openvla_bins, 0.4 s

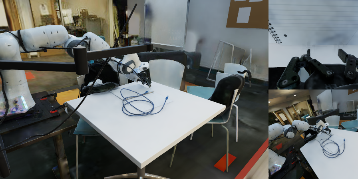R 106 -35 1490, 42 69 59, -58 -29 76, 79. Camera 534, -1 -93 -37

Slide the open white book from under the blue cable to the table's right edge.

129 134 131 128 128 128 229
